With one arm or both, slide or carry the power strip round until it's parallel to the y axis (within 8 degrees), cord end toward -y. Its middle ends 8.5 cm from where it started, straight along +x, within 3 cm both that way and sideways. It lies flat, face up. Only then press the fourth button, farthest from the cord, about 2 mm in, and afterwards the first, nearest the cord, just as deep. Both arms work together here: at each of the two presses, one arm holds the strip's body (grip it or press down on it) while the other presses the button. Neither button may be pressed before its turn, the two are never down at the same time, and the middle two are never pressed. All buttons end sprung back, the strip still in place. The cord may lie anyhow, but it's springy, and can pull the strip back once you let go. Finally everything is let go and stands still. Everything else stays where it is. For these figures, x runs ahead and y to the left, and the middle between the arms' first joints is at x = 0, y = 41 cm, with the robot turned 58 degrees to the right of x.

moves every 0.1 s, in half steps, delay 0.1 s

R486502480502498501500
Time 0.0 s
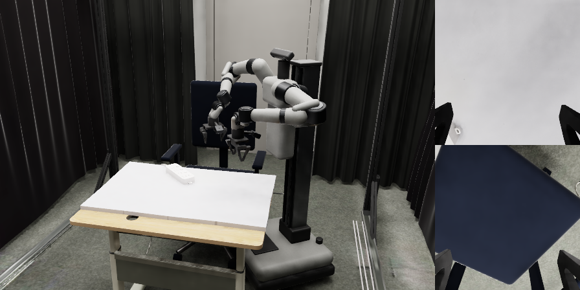C520 R493675746501600501406501466089e522588816 L523664660502600500538500407089e598599623

R473504458503496503500
R462504441505492504500
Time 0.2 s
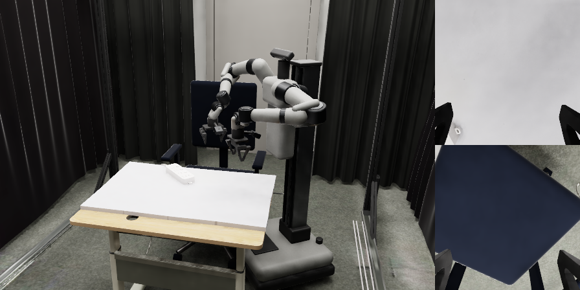C520 R491677743501600503406502465089e519590812 L523664660502600500538500407089e598599623

R459504436505492504500
R459504438505492504500
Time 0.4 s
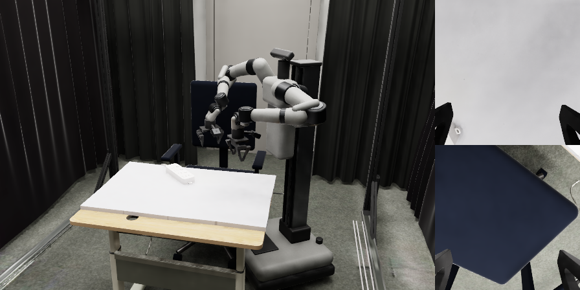C520 R486677737499600505407501463089e514593807 L523664660502600500538500407089e598599623

R463504438503492503500e461510437
R461504437505492504500e464506434
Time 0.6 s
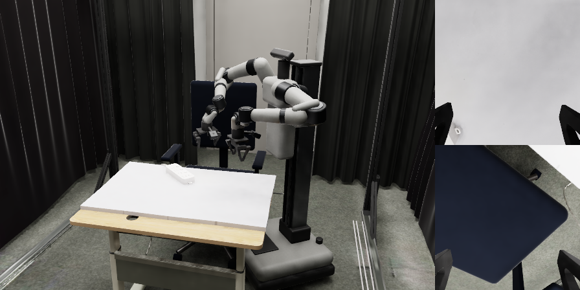C520 R482678732497600506408500461089e510595801 L523664660502600500538500407089e598599623

R461502437505492504500
R466504435504492501500
